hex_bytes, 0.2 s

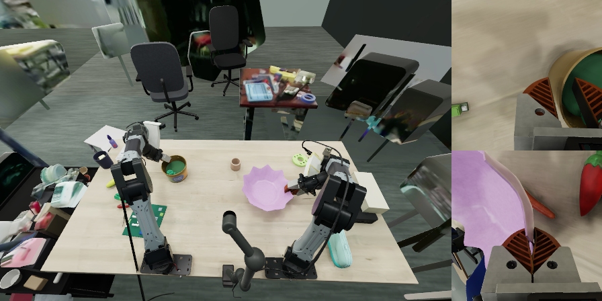R 276 770 411, -66 74 8, 74 67 -11, 5. L -348 784 612, 24 93 28, 92 -12 -38, 32. Camera 877, -1 75 66, 100 1 0

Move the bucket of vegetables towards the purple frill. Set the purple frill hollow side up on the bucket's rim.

8007FE803800800800FFF8078007FD80F803806B46
